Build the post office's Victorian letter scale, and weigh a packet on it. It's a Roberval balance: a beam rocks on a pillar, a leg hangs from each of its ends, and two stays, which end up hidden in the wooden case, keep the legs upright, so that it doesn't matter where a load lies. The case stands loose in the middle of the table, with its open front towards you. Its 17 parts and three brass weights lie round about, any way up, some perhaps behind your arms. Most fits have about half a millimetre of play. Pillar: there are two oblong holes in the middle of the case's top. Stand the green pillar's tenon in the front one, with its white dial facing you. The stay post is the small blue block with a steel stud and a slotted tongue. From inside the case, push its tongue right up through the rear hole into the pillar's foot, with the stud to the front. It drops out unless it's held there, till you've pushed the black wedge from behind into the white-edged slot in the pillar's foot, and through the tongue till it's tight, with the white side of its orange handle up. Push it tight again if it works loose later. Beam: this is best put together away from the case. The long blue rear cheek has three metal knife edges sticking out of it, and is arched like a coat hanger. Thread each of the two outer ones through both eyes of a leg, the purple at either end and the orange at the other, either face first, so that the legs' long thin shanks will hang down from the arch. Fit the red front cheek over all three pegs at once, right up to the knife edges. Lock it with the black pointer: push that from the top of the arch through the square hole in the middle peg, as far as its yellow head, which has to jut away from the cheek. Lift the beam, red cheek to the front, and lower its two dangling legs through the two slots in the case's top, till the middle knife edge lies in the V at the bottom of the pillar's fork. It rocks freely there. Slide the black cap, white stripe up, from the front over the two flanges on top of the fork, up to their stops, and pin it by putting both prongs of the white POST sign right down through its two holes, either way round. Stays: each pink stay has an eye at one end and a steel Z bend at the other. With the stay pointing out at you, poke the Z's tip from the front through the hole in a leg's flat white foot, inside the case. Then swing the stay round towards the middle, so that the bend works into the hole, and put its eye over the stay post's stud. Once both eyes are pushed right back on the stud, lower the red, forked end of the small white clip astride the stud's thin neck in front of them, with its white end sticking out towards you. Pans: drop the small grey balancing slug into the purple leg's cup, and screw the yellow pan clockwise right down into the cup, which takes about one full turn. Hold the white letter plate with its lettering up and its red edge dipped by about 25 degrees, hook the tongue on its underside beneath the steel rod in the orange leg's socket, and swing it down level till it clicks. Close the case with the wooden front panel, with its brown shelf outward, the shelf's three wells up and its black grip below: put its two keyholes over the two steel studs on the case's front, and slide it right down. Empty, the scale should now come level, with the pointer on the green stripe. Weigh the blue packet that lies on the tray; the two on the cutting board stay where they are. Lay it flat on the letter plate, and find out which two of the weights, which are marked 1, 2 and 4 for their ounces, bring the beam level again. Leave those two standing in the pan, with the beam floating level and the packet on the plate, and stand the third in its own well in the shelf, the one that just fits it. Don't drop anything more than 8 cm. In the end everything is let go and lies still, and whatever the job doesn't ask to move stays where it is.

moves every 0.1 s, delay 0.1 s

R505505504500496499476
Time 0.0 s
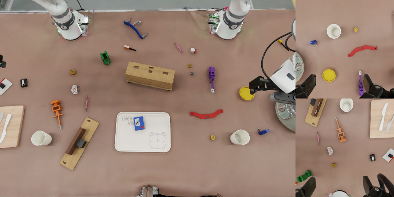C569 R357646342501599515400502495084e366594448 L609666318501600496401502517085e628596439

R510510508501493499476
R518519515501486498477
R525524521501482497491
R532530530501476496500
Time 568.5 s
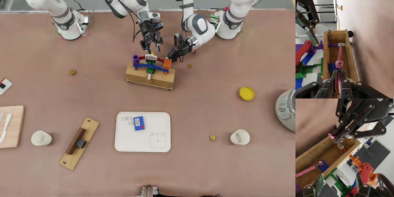C569 R508722402527529408573432500060e416608456 L520741398417514446514599504008e572646518

R491505504 L500498497
R491505505 L501498497
R491504505 L501498497
R491503504 L500499498
R492501503
R493500503
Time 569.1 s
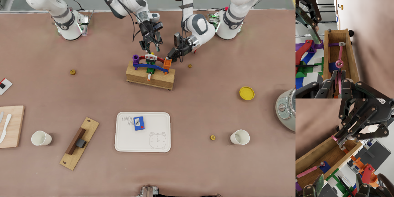C569 R507724403527530409574433500060e416608456 L520741398417513446513599504008e572646518

R493500503
R493500503
R493500503
R493500503
R493499502
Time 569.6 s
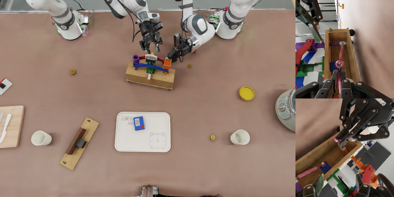C569 R507724403527531409574433500060e416608456 L520740397417512445512599504008e572646518

R494497501
R496495500
R498495500
R499496500
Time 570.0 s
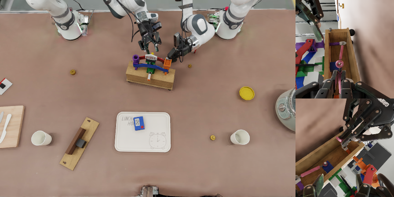C569 R506724404528531409575434500060e416608456 L520740397417512445512599504008e572646518

hold
hold
hold
R501502499
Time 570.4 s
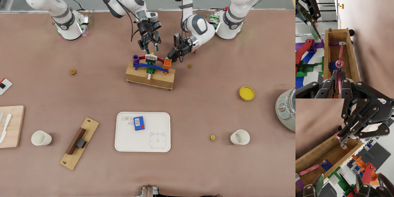C569 R505723404528531409575433500060e415607457 L520741398417512445512599504008e572647519

R501502499
R501502499
R501502499
R501502500
R501502500
R501502500
R501502500 L500500498501501500492
R501502500 L500501496
R501502500 L500501494502502500492
R501502500 L499502493503503500493
R501502500 L498502492503504500492e494515500
R501502500 L498503491503505499493e493518500
R501502500 L497503493503504499492
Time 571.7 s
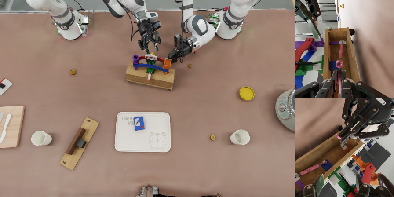C569 R505723404528531409575433500060e415607457 L521741396417512446512599505008e572648519

R501502500 L497502495502504499493
R501502500 L496502498502503499492
R501502500 L496501500502503499492
R501502500 L496501501502503499493
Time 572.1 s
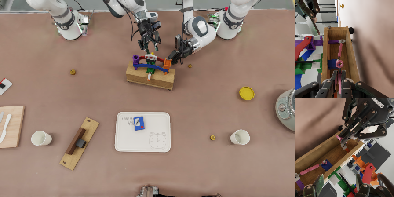C569 R505723404528531409575433500060e415607457 L521741395416513447512599505008e571652519

R501502500 L497501501503503499492
L497501500503503499493
L497500500502503499492
L498500500502502499492
L498500500502502499493
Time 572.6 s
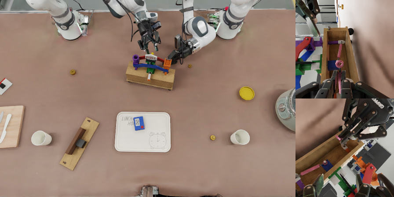C569 R505724404528531409575434500060e415607457 L521741395416513447512599505008e571652519

L498500500502502499492
L498500500502502499492
L498500500502502499492
hold
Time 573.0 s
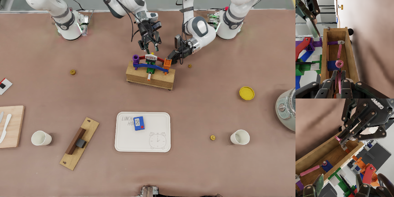C569 R506724404528531409575433500060e415607457 L520742395416514448513599505008e571652519

hold
hold
hold
hold
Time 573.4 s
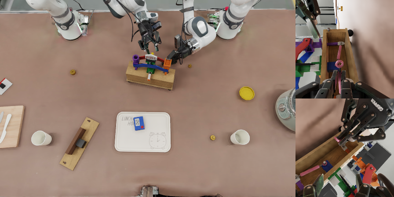C569 R506724404528531409575433500060e415607457 L520741395415515449513599506008e570652519

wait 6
L501500500
L501500500500499501493
L501500499
Le502508505
L500499498e502510506
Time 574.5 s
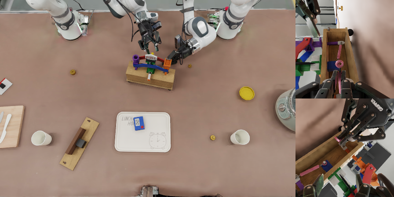C569 R506724404528531409575433500060e415607457 L520741394415515449513599507008e570652519

L500499497
L500500496
L499500494
L499500494
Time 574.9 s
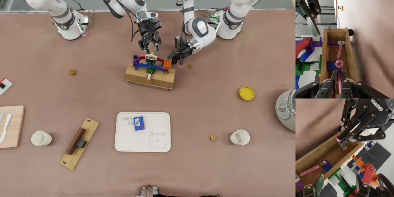C569 R506724404528531409575433500060e415607457 L520741394415515449512599508008e570652519

L499499495
L499499495
L499499495
L499499495
L499500496
L498500496
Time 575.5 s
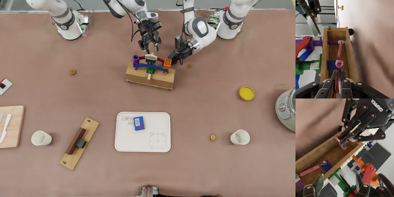C569 R506724404528531409575433500060e415607457 L520741394415514449512599507008e570652519

L498500498
L497500499
L496500500
L496500500
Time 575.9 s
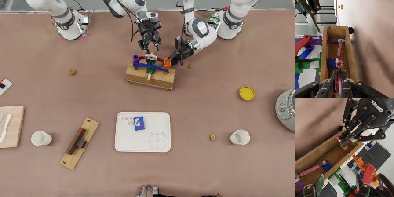C569 R506724404528531409575433500060e415607457 L521741393415515449513599507008e570654519

L496500500
L496500500
L498500499
hold
hold
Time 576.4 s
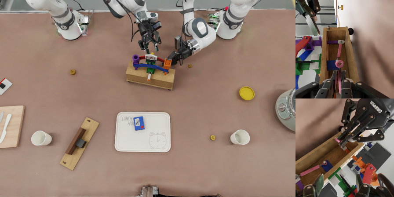C569 R506724404528531409575433500060e415607457 L520741393415514449513599507008e570654519

hold
hold
hold
hold
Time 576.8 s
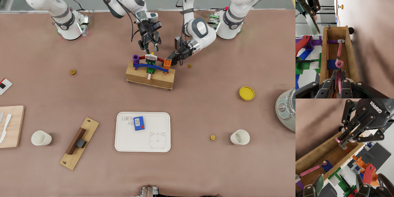C569 R506724404528531409575433500060e415607457 L520741393415514448512599507008e570655519

hold
hold
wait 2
R498498505 L501500499499499501493
R497496509 L501500497
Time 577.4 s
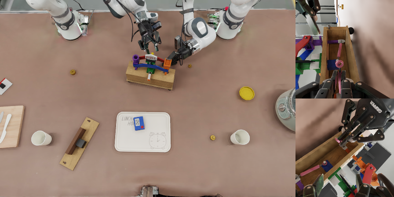C569 R506724404528531409575433500060e415607457 L520741393416514448512599506008e570655520

R495494515 L502501497499499502493
R492492519 L502503496
R489486518501503497500 L501504497499498501492
R486480516503504494500 L500504497499496501492
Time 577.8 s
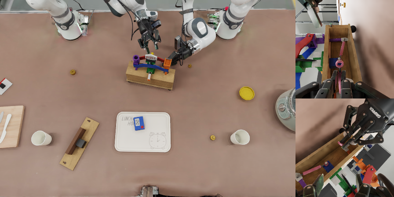C569 R505724407528532409575433500060e415607457 L520740392416512447510599506008e570656520

R484472507505507489500 L498504497500493501492
R481466500507509485500 L496504498500491500492
R479463495509510482500 L495503500500490499493
R478463493511511481500 L494501501500490499493
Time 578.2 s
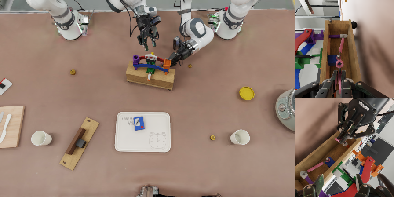C569 R502719409525533409566426491060e411604459 L520741390420510442508599507008e570656520

R477463490512511480500 L494499502500490499492
R477464489513511480500 L494497502500489499493
R477464490513511479500 L495496501501488500492
R477465490513512479500 L495496501501488500493
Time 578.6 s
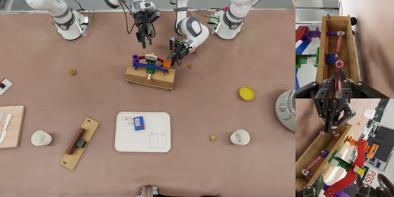C569 R497711406521538410548416476060e402598462 L518742390425510434507599507008e571655521

R477465490513512479500 L495496501501488499493
R478465491513512479500 L496496500501488499493
R479465491513511479500 L496496499501488499493
R479464491512511478500 L495496499501488499493
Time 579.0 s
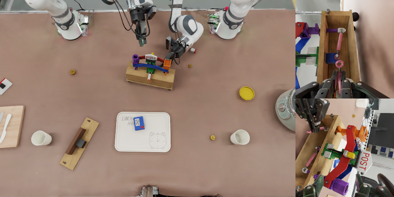C569 R492703403518544412526412461060e391594466 L517742390433510427505600508008e572651520

R479464491512511478500 L495496498501488499492
R479465491512512478500 L495496498501488498492
R480467492512511480500 L495496497502488498492
R482468494511510481500 L496497496502487498493
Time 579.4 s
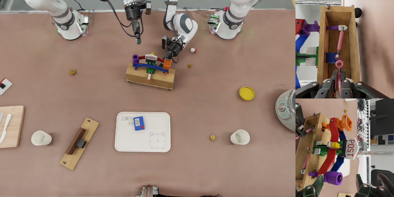C569 R487695399516550415502414449060e381592470 L515742389441509420504600509008e572650520

R485472495510508483500 L496497495502487498493
R487475497508506485500 L496497494502487498493
R490480498507504488500 L496497493502488498492
R491483500506503490500 L497497492502487498492
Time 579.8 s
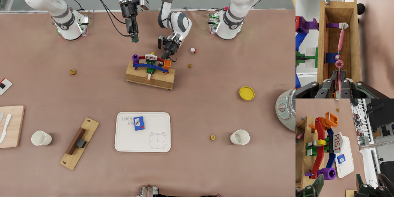C569 R482688397517555418483420443060e374591474 L513742389451509413501600509008e572648519

R494487501504502493500 L497497492502487498493
R497489502503500495500 L497497492502487497493
R498491502502500496500 L497498492502488497492
R499492502502499497500 L497498492503488497492
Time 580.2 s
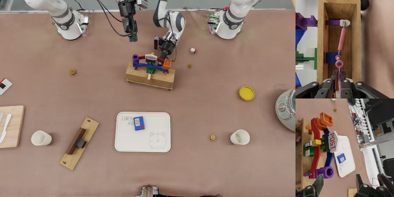C569 R481687396517555418479421442060e371591475 L512742388459508409500600509008e570648517

R499492502502499497500 L498498492503487498493
R499491502502499497500 L498498492503487497492
R500491502502499497500 L498499493503487497493
R500491502502499497500 L498499493503488497493
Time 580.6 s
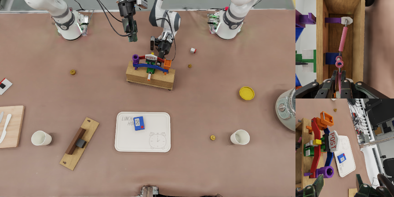C569 R481687396517555418479421442060e371591475 L511742387470508405498600509008e569647515

R500491502502499497500 L499498493502489497493
R500491502502499497500 L500497493502490497493
R500491502502499497500 L501496494501493497492
R499491501 L502496496501495497493
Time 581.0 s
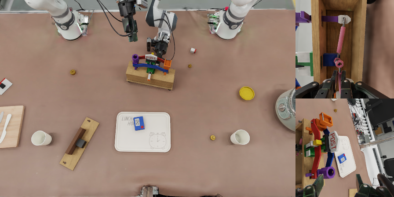C569 R481687396517556419478422442060e371591475 L509742385478509403497599510008e567646512

R498493501 L503495497501496497492
R498496502 L504495498501497497492
R499499502 L504495498501497497493
L504495498501497497493
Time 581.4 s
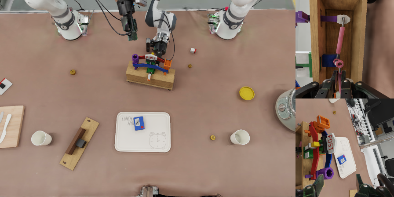C569 R481685396519556419476423441060e369591476 L509743385479509403497599510008e566646511

L504495498501497497492
L504494498501497497493
L504494498501497497492
L503495498502497498492
L503495499502497498493
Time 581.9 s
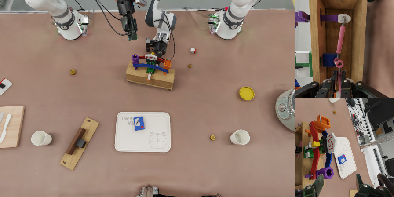C569 R481685397519556419476423441060e369591476 L509742385480509402498600509008e566646510

L503496499502498498493
L503496499501498498492
L503496499
L503497499
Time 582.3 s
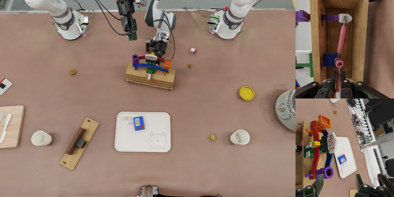C569 R481685397519556420477423441060e369591476 L509742385480509402497599510008e566645510

L502496499
L502496499
L502496499
L502496499
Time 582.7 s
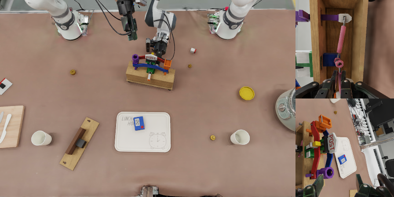C569 R481685397519556420477423441060e369591476 L509742385480509402498599510008e566645510

L502496499
L502497499
L502498500
L501499500
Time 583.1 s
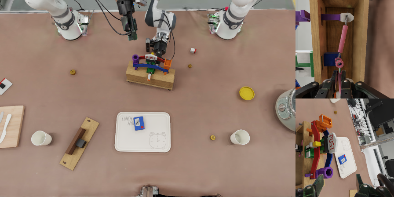C569 R481685397519556420477423441060e369591476 L510741384482510402499599510008e566643508

hold
hold
hold
hold
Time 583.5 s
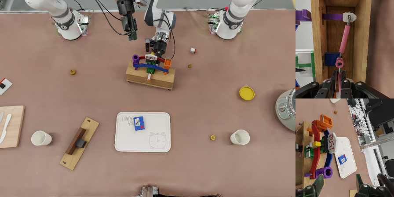C569 R481685397519556420477423441060e369591476 L510741384483511402499599511008e566641507

hold
hold
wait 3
L501499499
L501499499500499500492
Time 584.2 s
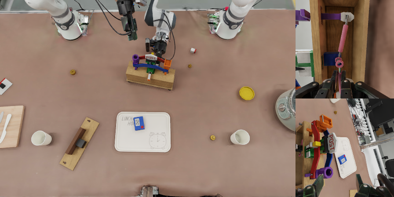C569 R481685397519556420477423441060e369591476 L510741385483511402499599511008e566641507

hold
L500499499500497500492
L500499499500496500492
L500499499500496500493
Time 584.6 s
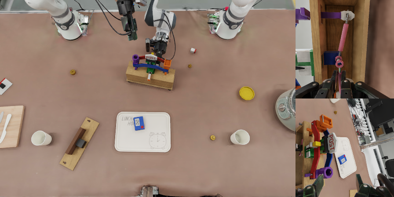C569 R481685397519556420477423441060e369591476 L511741384484511402499599511008e566641507

L498500500501497500492
L496500500501497500493
L496500500501496501493
L495500500502496501492
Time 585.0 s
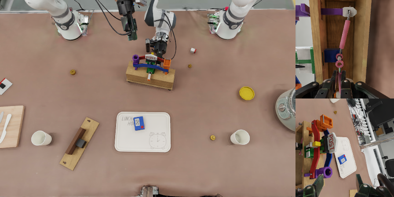C569 R481685397519556420477423441060e369591476 L512741384487510401499599510008e566641507

L495501500502497501492
L495502499
L496502499
L496502500
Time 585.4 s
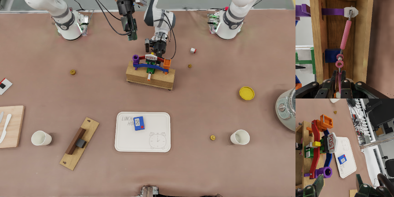C569 R481685397519556420477423441060e369591476 L511741384488510401499599510008e566641507

L496501500
L496501500
L496501500
L496501500
L496501500
L496501500
L497500500
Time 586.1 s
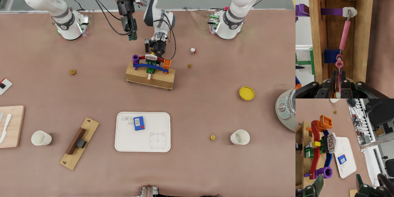C569 R481685397519556420477423441060e369591476 L511741384489511401498599511008e566641506

hold
hold
hold
hold
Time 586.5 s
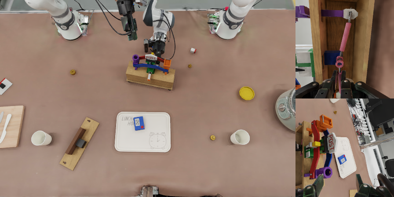C569 R481685397519556420477423441060e369591476 L510741384489512401498599512008e565641505

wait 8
L500500499500499499492
L500500498
L500500498500498500492
L499500498
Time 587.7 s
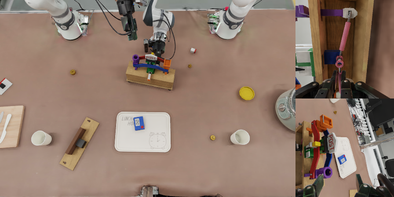C569 R481685397519556420477423441060e369591476 L511741384490512401499599512008e565640505

L498501498500498500492
L498501498
L498501498500498500492
L498501498
